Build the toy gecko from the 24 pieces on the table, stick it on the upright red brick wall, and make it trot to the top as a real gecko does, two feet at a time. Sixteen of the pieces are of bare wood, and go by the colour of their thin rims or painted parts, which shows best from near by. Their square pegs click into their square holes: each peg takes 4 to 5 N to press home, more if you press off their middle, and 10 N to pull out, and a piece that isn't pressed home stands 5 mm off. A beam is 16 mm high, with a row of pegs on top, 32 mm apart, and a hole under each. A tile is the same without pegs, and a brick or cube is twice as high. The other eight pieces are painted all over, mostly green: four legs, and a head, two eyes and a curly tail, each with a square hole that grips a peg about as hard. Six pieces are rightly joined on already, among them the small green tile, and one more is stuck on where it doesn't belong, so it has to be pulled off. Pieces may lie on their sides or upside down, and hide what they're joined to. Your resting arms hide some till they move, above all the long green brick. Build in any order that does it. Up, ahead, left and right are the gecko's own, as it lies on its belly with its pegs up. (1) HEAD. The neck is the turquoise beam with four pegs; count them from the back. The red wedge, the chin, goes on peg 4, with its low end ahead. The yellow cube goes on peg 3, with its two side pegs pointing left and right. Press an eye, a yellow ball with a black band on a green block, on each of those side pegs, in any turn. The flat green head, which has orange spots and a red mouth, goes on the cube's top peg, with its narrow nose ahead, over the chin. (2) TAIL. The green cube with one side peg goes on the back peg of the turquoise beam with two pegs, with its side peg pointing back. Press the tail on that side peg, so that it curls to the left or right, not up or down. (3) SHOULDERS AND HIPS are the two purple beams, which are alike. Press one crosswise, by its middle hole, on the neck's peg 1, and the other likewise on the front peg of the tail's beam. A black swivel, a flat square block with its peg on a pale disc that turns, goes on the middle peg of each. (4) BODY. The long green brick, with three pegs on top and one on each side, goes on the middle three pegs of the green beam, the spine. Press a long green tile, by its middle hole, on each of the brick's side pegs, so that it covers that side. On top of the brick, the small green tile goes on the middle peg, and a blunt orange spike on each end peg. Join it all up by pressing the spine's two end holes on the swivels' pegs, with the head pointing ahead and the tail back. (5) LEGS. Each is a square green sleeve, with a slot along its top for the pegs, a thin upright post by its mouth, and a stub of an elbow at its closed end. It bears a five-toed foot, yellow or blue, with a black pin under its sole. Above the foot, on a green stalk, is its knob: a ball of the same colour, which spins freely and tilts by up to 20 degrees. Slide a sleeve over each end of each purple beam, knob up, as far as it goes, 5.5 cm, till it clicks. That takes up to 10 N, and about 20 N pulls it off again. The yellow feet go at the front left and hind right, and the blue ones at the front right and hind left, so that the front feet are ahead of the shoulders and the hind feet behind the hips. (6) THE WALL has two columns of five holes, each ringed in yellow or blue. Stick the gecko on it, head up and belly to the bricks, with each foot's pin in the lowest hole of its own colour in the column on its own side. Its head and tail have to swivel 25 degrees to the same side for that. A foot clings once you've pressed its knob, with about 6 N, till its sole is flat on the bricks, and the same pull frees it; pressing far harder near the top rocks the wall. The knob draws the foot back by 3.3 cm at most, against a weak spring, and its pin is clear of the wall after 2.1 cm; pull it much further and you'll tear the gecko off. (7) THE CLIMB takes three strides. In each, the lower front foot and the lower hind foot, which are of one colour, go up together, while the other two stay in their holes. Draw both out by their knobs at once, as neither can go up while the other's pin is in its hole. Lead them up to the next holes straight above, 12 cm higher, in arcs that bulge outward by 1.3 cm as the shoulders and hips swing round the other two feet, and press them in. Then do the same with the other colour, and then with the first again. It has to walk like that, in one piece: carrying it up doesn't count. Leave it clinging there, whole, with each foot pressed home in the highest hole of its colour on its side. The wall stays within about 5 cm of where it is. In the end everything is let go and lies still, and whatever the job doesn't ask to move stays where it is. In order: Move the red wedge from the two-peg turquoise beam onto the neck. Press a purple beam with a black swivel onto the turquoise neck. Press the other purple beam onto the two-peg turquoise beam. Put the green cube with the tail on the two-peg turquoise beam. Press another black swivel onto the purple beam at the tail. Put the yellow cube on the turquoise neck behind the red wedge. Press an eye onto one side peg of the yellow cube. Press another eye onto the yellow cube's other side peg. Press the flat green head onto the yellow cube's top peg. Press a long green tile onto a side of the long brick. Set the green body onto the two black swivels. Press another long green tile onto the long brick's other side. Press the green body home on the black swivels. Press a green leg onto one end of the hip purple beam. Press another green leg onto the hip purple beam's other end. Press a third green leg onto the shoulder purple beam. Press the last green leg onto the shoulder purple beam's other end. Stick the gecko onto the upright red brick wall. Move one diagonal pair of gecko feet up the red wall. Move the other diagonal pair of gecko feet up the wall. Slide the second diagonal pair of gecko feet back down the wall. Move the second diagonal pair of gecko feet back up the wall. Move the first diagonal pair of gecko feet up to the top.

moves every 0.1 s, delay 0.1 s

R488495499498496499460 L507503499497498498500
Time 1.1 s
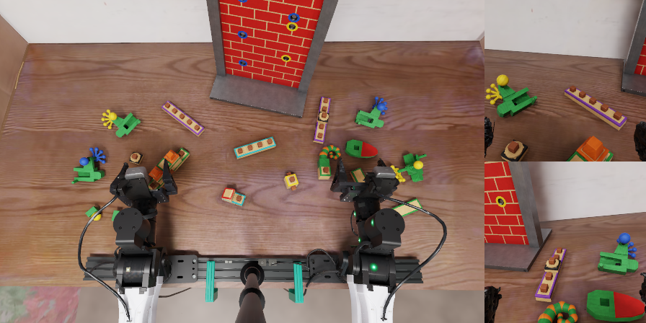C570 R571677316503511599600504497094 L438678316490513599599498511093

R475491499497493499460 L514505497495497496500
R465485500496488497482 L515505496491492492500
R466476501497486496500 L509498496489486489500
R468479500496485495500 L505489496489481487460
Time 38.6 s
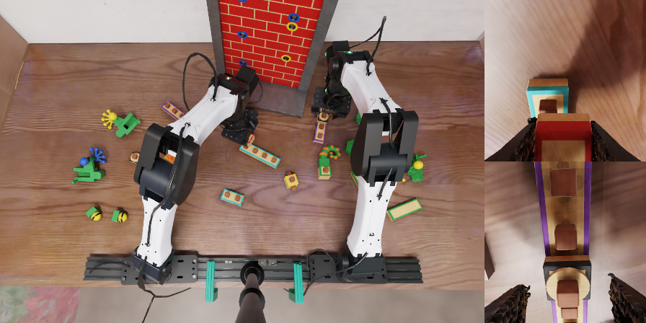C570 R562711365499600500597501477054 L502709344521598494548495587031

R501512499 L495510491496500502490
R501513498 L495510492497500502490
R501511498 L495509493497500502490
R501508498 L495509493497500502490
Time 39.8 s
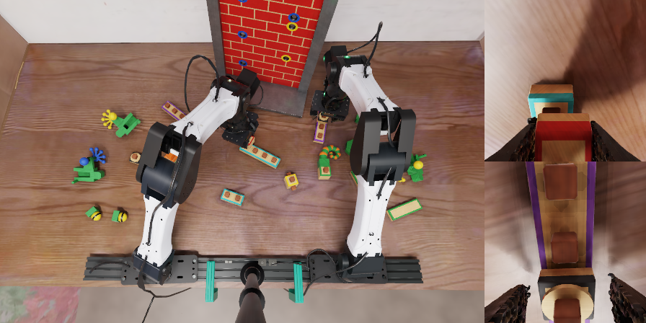C570 R562715364499600500597501477054 L502711343520598493549497587031

L497506496
L497506496
L497506496
L497506496
L497506496
L497506496
L497506496
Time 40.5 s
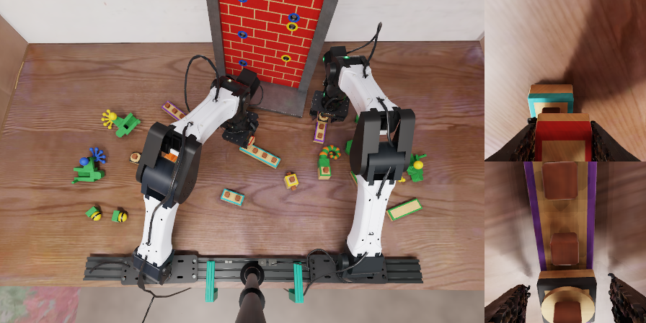C570 R562715364499600499597501476054 L502711343520598493548497587031

L497506496
R501499500500500500468 L495506494497500502490
R501500500500500500468 L494505493496500502490
R501499501500500500485 L494505491496500502490
R501499500500500500491 L493505491495501502490
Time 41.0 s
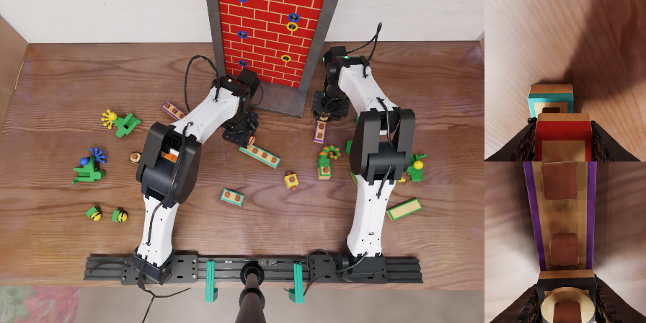C570 R562715364499600499597501476031 L502711343520598493548497587031

R501499501500500500491 L493505491496501502490
R501499500500500500491 L493505492496501502490
L493505492496500502490
L493505492496500502490
L493505492496500502490
L493505492496501502490
L493505492496501502490
L494504492496501502490
L494505492496501502490
L494505492496501502490
L494504493496500502490
L494505493496500502490
L494504493496501502490
L494502493496501502490
L495499494495501502490
L495497494494501502490
L499494500496501501490
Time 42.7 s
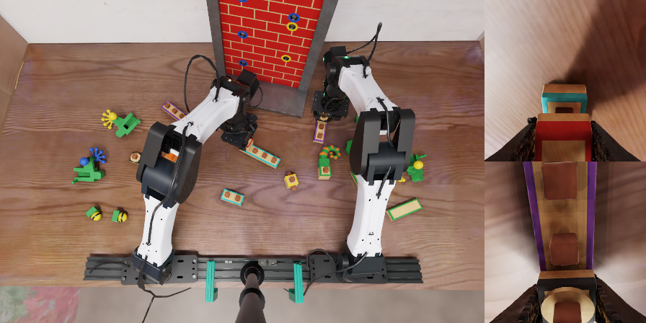C570 R562715364499600499597501476031 L501711341518598489548501587031

L500494503
L501494505
L501494505
L501494505
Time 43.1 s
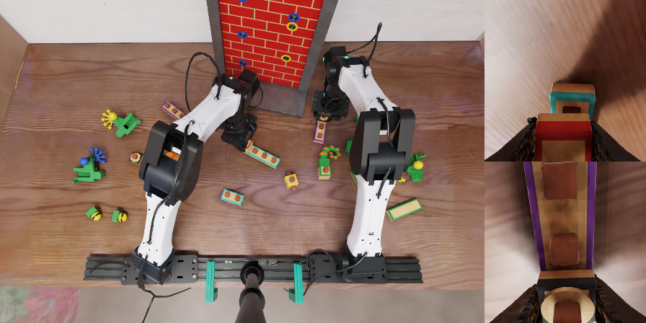C570 R562715364499600499597501476031 L500711340516598485548505587031

L501494505
L501495505
L501494505
L501495506
L502495506
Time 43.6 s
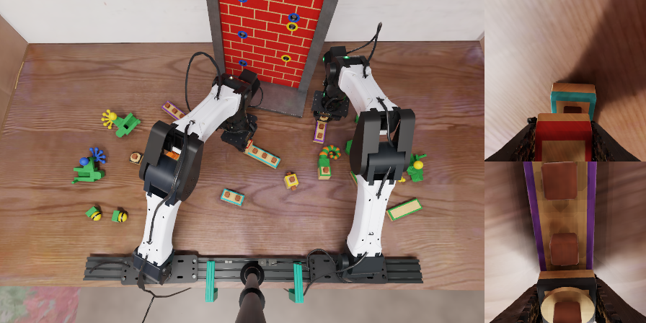C570 R562715364499600499597501476031 L500711340516597485549506587031

L502495505
L502495505
L501495506
L501495506
L502495507502501498490
L502495508503501497490
L502495509503501497490
L502496509503501496490
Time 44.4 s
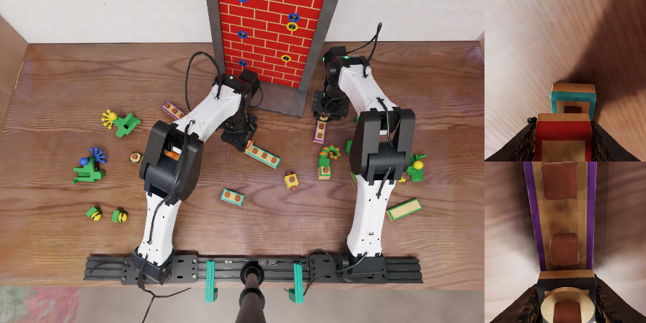C570 R562715364499600499597501476031 L500711340516597484549506587031

L503496508503501497490
L502496508502500497490
L501496507502500497490
L501496507502500497490
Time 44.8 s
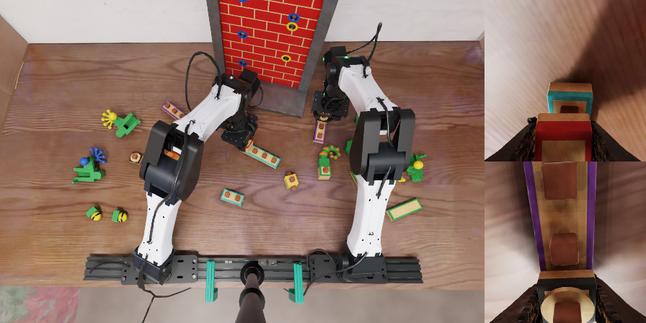C570 R562715364499600499597501476031 L501711340517597485550505587031

L501496507502500497490
L501496507502500498490
L501496506
L501496506
L500496506
L501496506
L501496506
L500496506
L500496506
L500496506
L500496506
L500496507
L499496508502499498490
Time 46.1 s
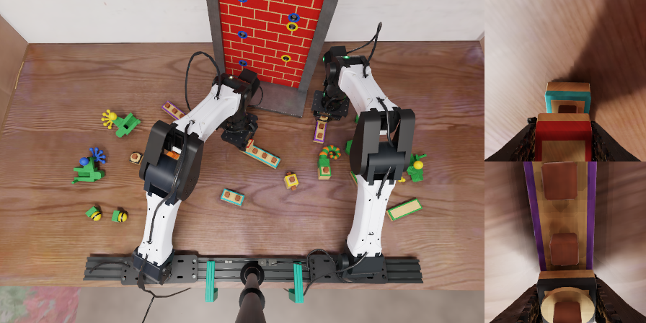C570 R562715364499600499597501476031 L501711340518597485550504586031

L499496508503499499490
L500496508503499499490
L500496506
L500496505
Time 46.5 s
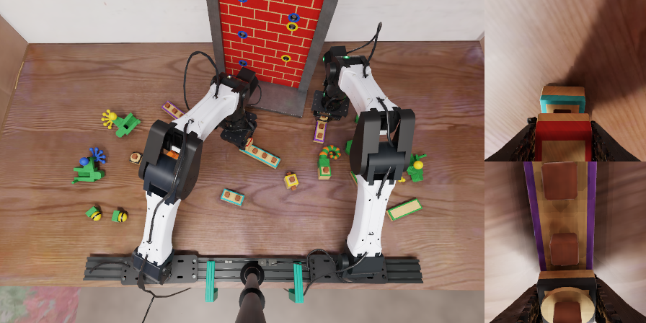C570 R562715364499600499597501476031 L500711342519597486549503587031

L500496504
L500496504
L500496504
L500496504
L500496504
L500496504
L500496504
L500496504
L499496503
L500496503
L500496502
L501496501
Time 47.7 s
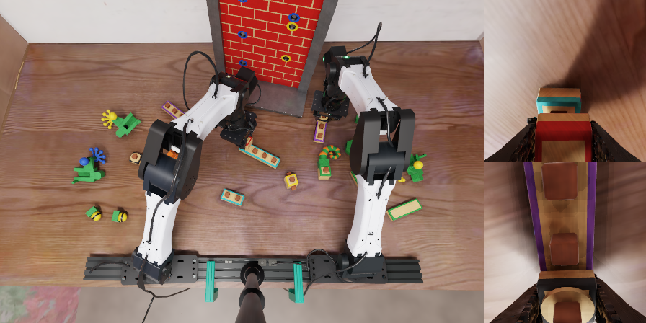C570 R562715364499600499597501476031 L500711342519597487549502587031

L501496501
L501496501
L501496501
L501497501
L500497500
L500498499
L500498499
L500498499
L500498499
L500498499
L500498499
L500498499
L500498499
L500498499
L500498498
L500498496499500501490
L500498494
L500498494498501501490
L499499495
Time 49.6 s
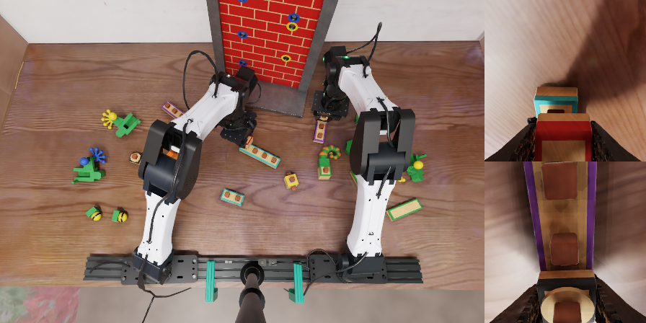C570 R562715364499600499597501476031 L500711342519597487549502587031

L500501497
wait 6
L501500498
L502500497
L503500497
L503501496
L502502496
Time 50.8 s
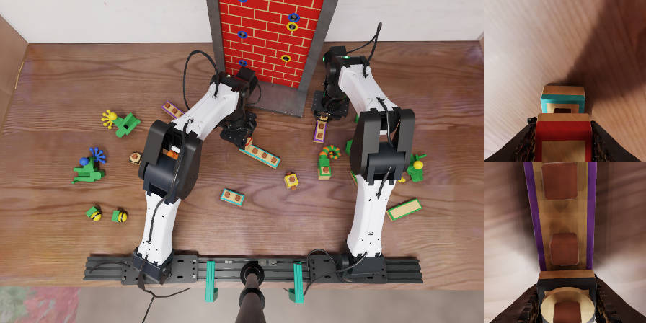C570 R562715364499600499597501476031 L500711341518597486549503587031

L501503496
L500503496
L500503496
L500503496
L500503496
L500503496
L500503496
L500503496
L499503496
L499503496
L499503496
L499503496
L499503496
L500502496
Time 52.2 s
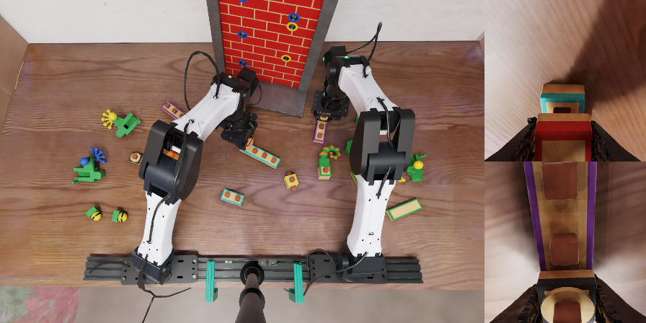C570 R562715364499600499597501476031 L501711341518597486550503587031

L500501498
L500500498
L500500498
L500500498
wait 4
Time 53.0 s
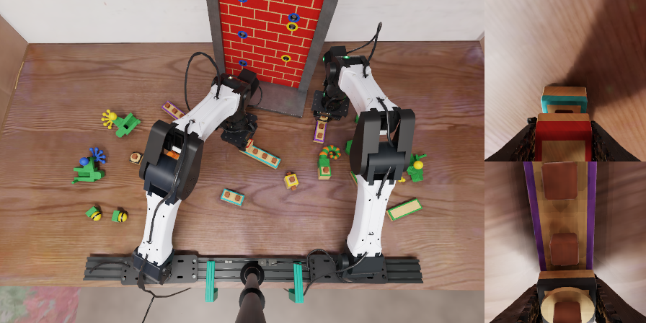C570 R562715364499600499597501476031 L501712340518597485550504587031

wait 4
L500499501500499500490
hold
L501501501
L500502501
L500502501
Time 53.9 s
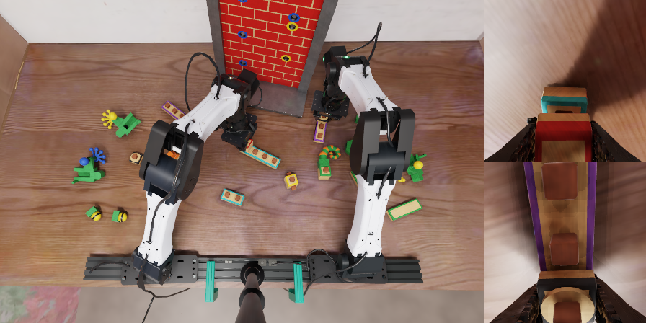C570 R562715364499600499597501476031 L501712340518597485549504587031

hold
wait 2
L500503500
L500506500
L496513497499500503490
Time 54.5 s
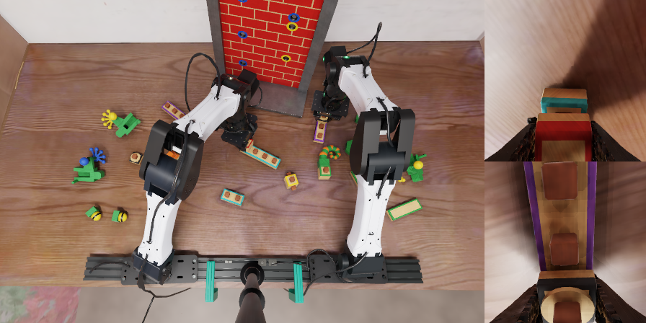C570 R562715364499600499597501476031 L501713341518597486549504587031

L493520495497500505490
L489527492496500507490
L486534490494501509490
L486532490494501509490
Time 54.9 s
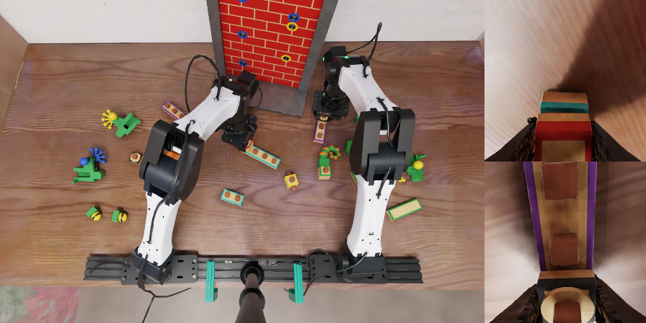C570 R562715364499600499597501476031 L501713341518597486548503588031

L486533490494501509490
L486533490494501509490
L490525492495501507490
L493517495496501505490
L497510497498501503490
L500502499499501501490
L500502499
L500503499
L500503500
L500503500
L500503500
L500503500
L500503500
L500503500
L500503500
L500503500
L500503500
L500503500
L501503501
L500502500
L500501500
L496511497498500503490
L492521495496500505490
L487530491495501508490
L483539488493501510490
L483539487492501511490
L483539487492501510490
L483539487493501510490
L487530490494500508490
L491521493496500505490
L495511496497500503490
L499502498499500500490
L499503499
L499503499
L499503498
L499503498
L499503498
L499503498
L499503498
L499503498
L499503498
L499503498
L499503498
L499503498
L499503498
L499502499
L500501500
L496511497497500503490
L492521495496500506490
L488530492495501508490
L484539489493501510490
L484539488492501510490
L484539488492501510490
L484539488493501510490
L488529491494500508490
L492520494496500505490
L497511497497500503490
L501502500499500500490
L501502500
L501503500
L500503500
L500503500
L500503500
L500503500
L500503500
L500503500
L500503501
L500503501
L500503501
L500503501
L500503501
L500502501501500500490
L500502500502500499490
L500501499503500499490
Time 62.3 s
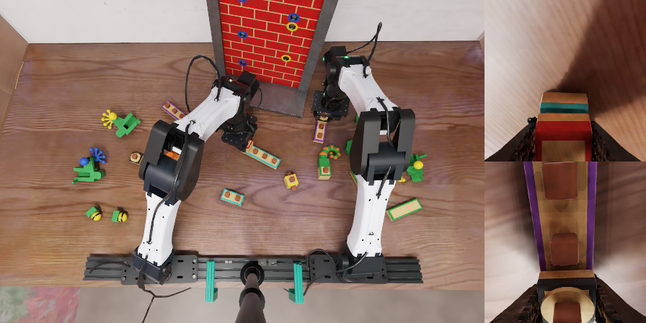C570 R562715364499600499597501476031 L501713341518597487548503587031

L500501499503500498490
L495508494500500501490
L491518491497500504490
L487526487495500507490
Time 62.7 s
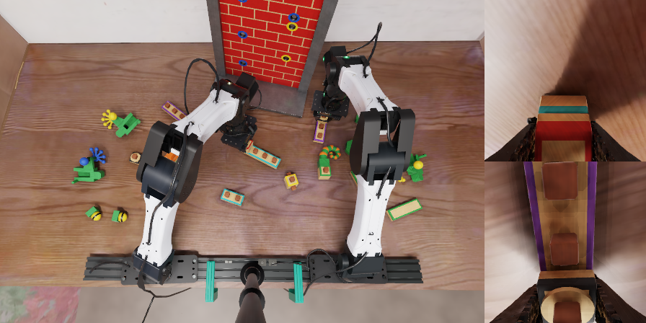C570 R562715364499600499597501476031 L501714341519597489549500587031

L482535483493500510490
L482534483492500510490
L483534483492500510490
L483534484492500510490
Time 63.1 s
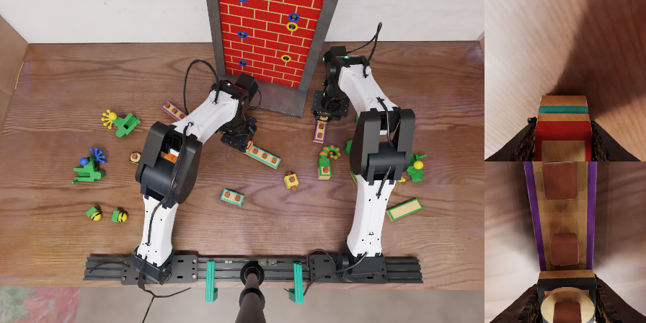C570 R562715364499600499597501476031 L501714341520597490549499587031

L487526488494500507490
L492517492496499505490
L496508495498499502490
L501499499500499499490
L500500498
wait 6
R500485500 L500500499500500500524
R499470500 L500500499500500500524
R499469504 L500499500500500500514
R492468499504502500490 L501497501
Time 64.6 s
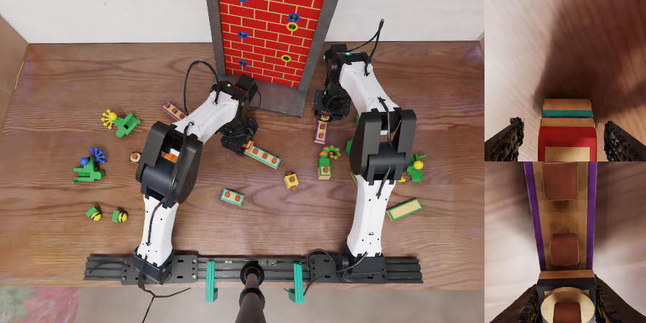C570 R562712363499600496597500476031 L500715340519597489549500587052

R486466488504504500490 L501496501
R480461482504506500490 L501496501
R474466473503507500490 L499486502
R472477468501508500490 L496475503
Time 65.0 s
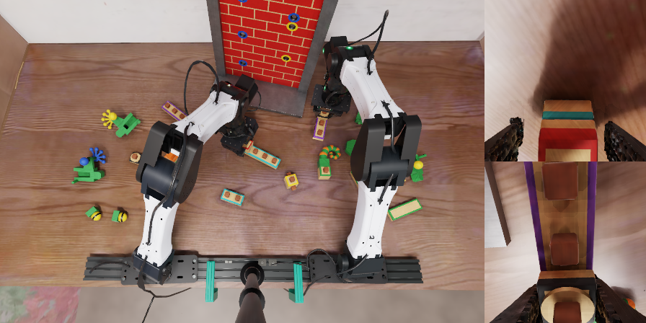C570 R558702360499600500596501474031 L500715340519597489549500587053

R472485464499508500490 L496465506
R471489463499509500490 L491457518506501498482
R471490464500509500490 L485452525509502498482
R470490465501509500490 L478451529510503499492
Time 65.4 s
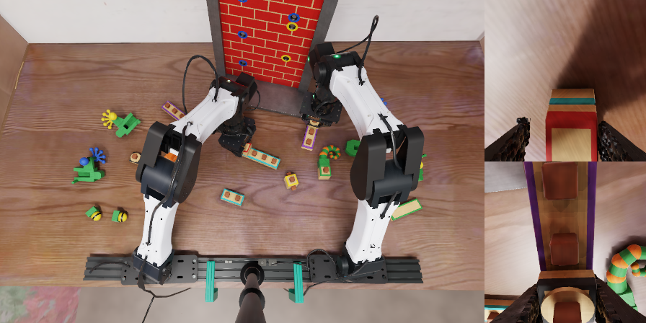C570 R547696348499600498595500468031 L497710338516597483549507587036

R470494466501509500490 L472454531511504500500
R470497466501510500490 L469458532512505500500
R470500466500510500490 L466463531511505501500
R472504469500511500490 L463467531511506501500
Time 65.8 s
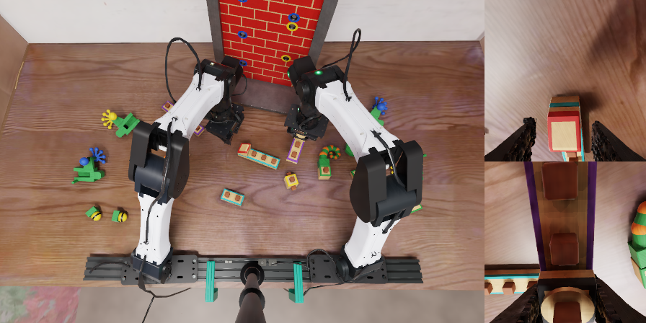C570 R537695337499600499593500462031 L487701345514598486550506586036

R473508472501511500490 L462470532511506502500
R476509474500511500490 L462475530509506503500
R482513480500509500490 L462480529508506503500
R486516488501507500490 L460485529507507504500
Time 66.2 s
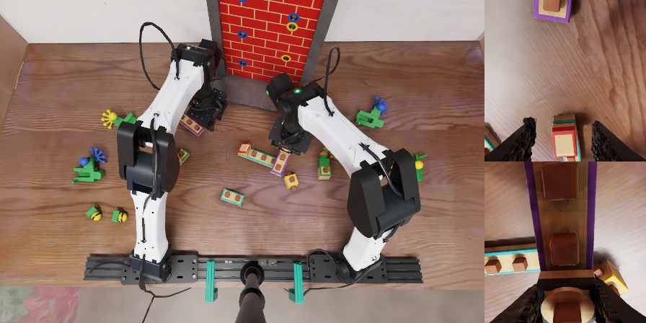C570 R529697331499600499590500456031 L477696351511599490553502585036

R490517491500506500490 L460486527507507504500
R493517492499504500490 L459487528508507504500
R494518493499503499490 L459489528509507504500
R495519493 L460490527509507505500
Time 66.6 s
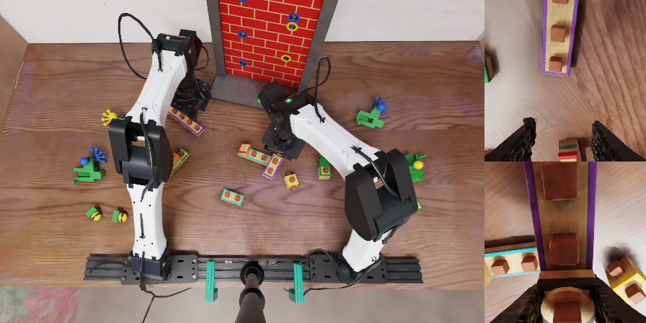C570 R525701330498600502588502452031 L465695358508599493556502583036

R497517493497501499490 L464495524507506505500
R500515493496501498490 L471499521507506505500
R502513493496500498490 L476500517506506504500
R502512493497500498490 L480499515505505504500
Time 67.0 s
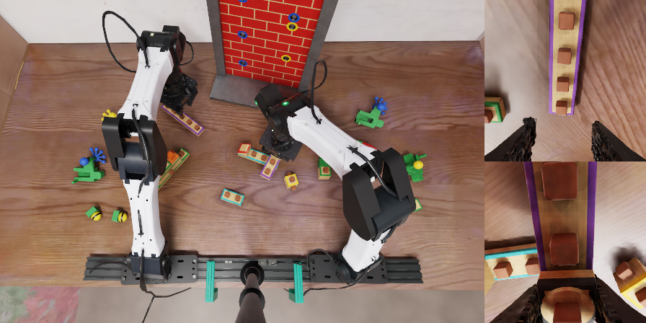C570 R523703330498600502587503452031 L455697364503600496560502580036

R502511493497500498490 L484496511504504503500
R502511493497500498490 L489497511505502502500
R502511493497500498490 L492496511506501501500
R502511493497500498490 L493497508505501501500
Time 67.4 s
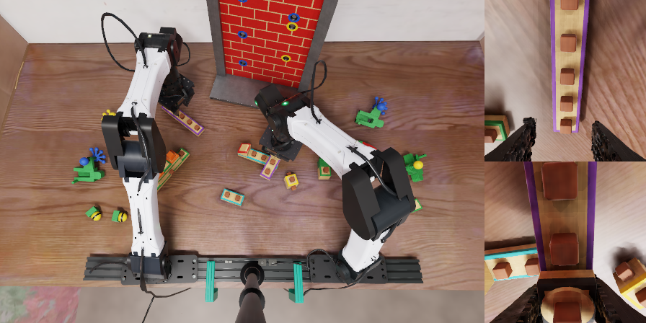C570 R523703330498600502587503452031 L452700366501600497562502578036

R502511493497500498490 L493500503503501501500
R501509494 L493500503
R500506497 L493499503503500501500
R500503499 L493496504503500501500
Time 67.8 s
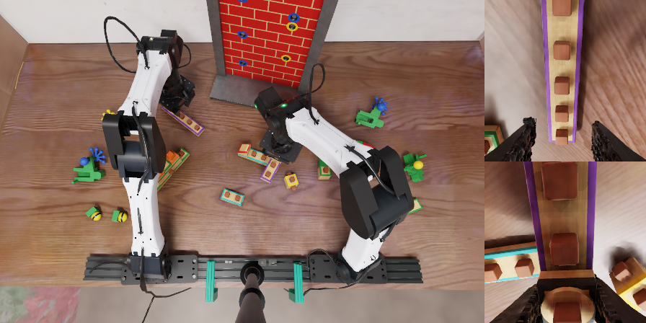C570 R524705328499600499588500452031 L452703366501600497563502578036

L493493503503500501500
L493492504503500501500
L493492504503500501500
L493491504504500501500
L493491504504500501500
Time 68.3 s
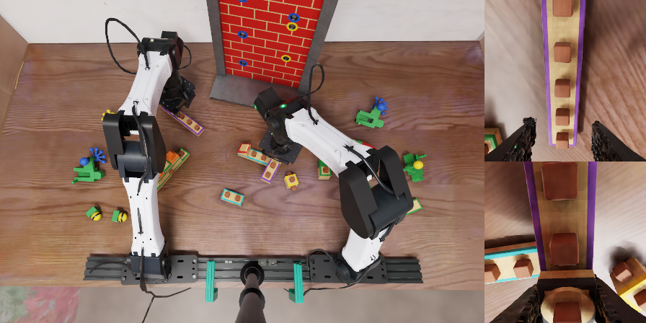C570 R524705328499600499587500452031 L452704366501600497563502578036

L493491503503500501500
L493489504504500501500
L494488505504500501500
L494488504504500501500
L494488504504500501500
L494488504504500500500
L494488504504500500500
L494488504504500500500
R495504500500494501490 L492498505504500501500
R491507500500487501490 L491508506504500501500
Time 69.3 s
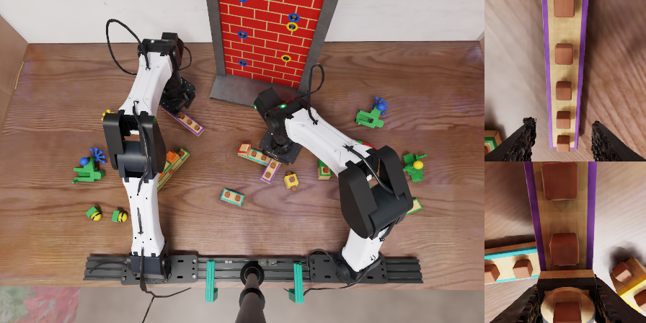C570 R524706328499600499588500452031 L452705366500600497563502578036

R492507499500488501490 L492505503503500501500
R496505498499491501490 L494505502
R499503498499494500490 L495506503503500501500
R499503499498496500490 L495506502
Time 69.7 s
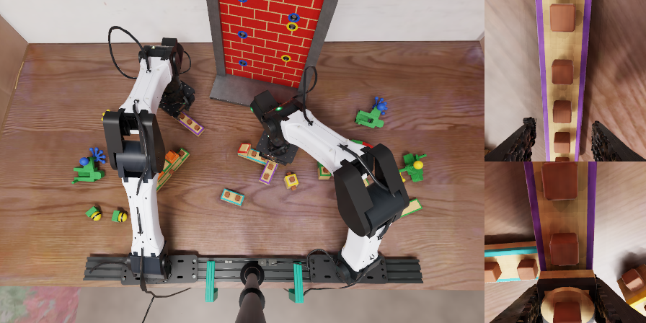C570 R522708328499600500591501459031 L451711367500600498563501578036

R499503498498497500490 L495504502
R499502499498497500490 L496502503
R499501499 L496502503
L496500502
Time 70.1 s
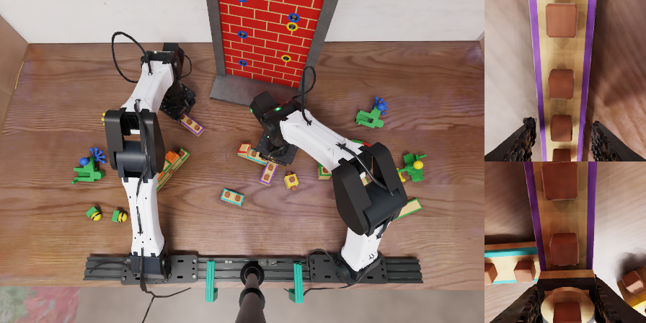C570 R522709328500600499592500460031 L451714367500600499563501578036

R500504499 L496498502
R500506498497498500490 L496496502
R500506498497498500490 L496496503
R500505498498498500490 L496495503
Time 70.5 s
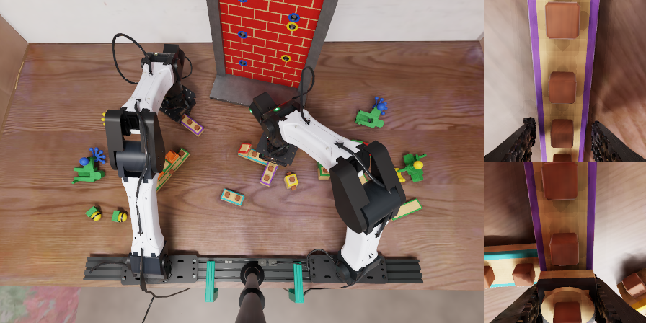C570 R522710328500600497592499460031 L451715367500600499563501578036

R500504498 L496495503
R500504498 L496495503
R500504498 L496495503
R500504498 L496495503
R500504498 L496495503
R500503498 L496495503
R500502498 L496495503
R500502498 L496495503
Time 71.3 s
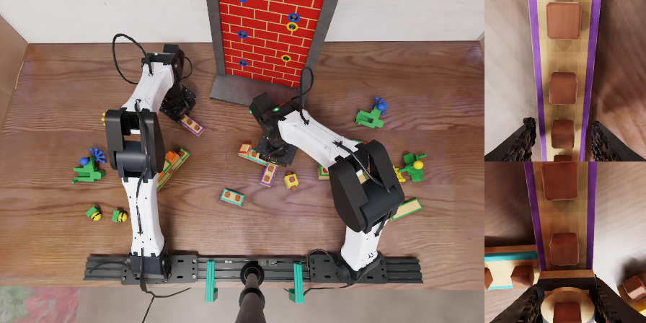C570 R522711327501600497592498461031 L451715367500600499563501578036

R500502498 L497495502
R500501498 L498495502
R500501498 L500495502
R500501498 L500495502
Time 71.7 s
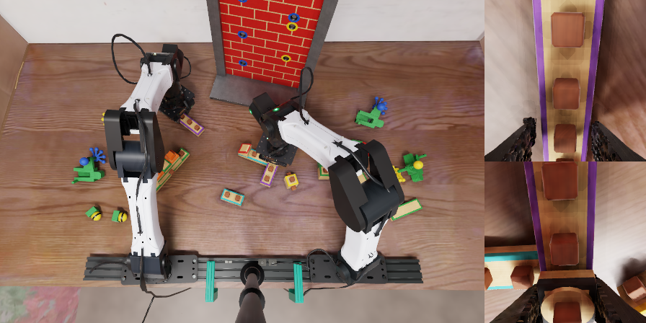C570 R522711327501600497592498462031 L450715367499600499563501578036

R500501498 L500495502
R500501498 L500495502
L500495502
R500501499 L500495502
R501501499 L500495502
L500495502
L500496502
L500495502
R500500499501501501490 L500495502
R500500499502501502490 L500494502
R503506495500501501490 L500493503
R505510491497501499490 L500492503
R507516488495501497490 L500492504
R510521484493501496490 L500492505
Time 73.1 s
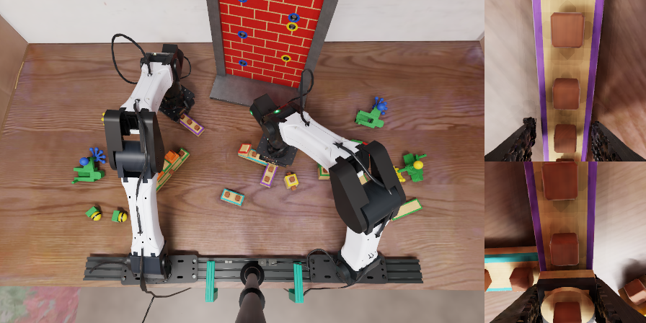C570 R522711327500600498593499462031 L450715367499600499563501578036

R510521484493501496490 L500492505
R509521485493501496490 L500492504
R509520486493501496490 L500492504
R507516489494501497490 L500494504
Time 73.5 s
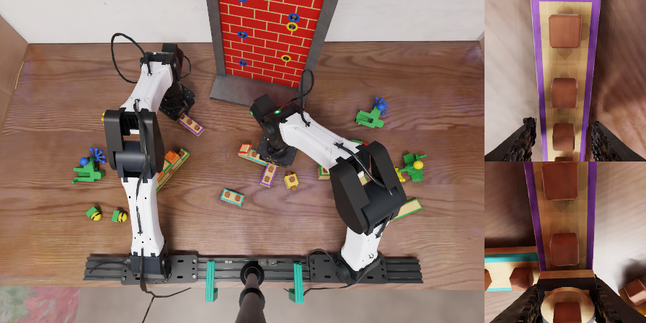C570 R522711327500600498593500462031 L450715367499600499563501578036

R505513491496501498490 L500494503
R505511492496501498490 L500494503
R505511492496501498490 L500495503
R504508494497501499490 L500495503
R503506495 L500495503
R502504497499501500490 L500495503
R501501498 L500495502
R500500499500501500490 L500496502
L500497501
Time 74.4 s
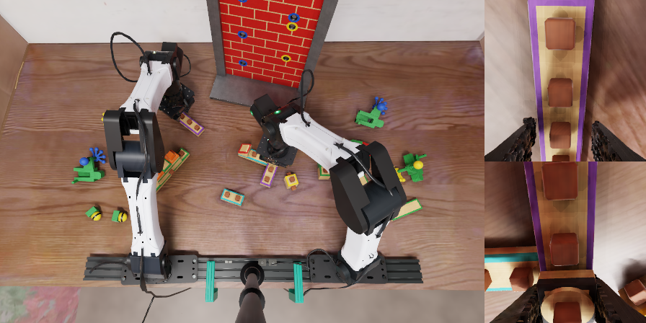C570 R522711327499600499593500462031 L450714368499600500563500578036

L500497501
L500497501
L500497501
L500497501
L500497501
L500497501
L500498501
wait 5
R500500499500501500524 L500499500501500500471
R500500499500501500524 L500499500501500500471
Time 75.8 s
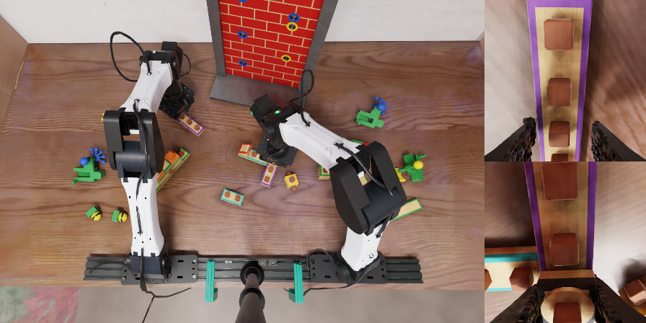C570 R522712327499600498593500462039 L450713368499600500563500578019

R500499501501500501514 L500499499500500500488
R498495504 L500501498499500500494
R498494505 L500501498499500500494
R498493506 L500501499500500500494
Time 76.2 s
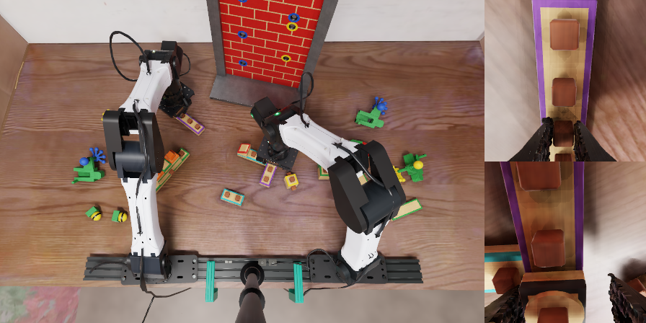C570 R522713326500600496592499462053 L450713368499600501563500578013

R498493506
R498493506
R498484506 L500501498
R499476505 L500501498
R498471507503501501500 L500501498
R495472511505501502500 L500501498
R495471512506500503500 L500501498
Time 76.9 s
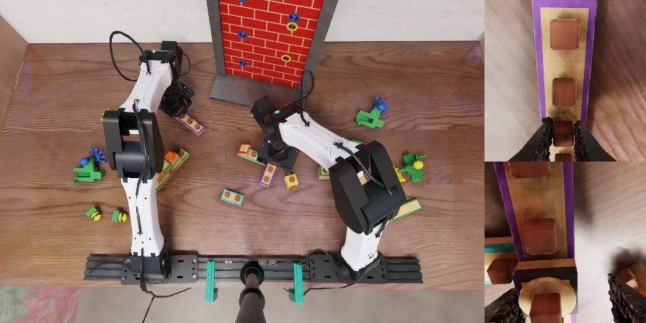C570 R523711324501600493592497462053 L450713368499600501563500578013

R496472510506500503500 L500501498
R496472510506500503500 L500501498
R496473510506500503500 L500501498
R496474510505501502500 L500501498
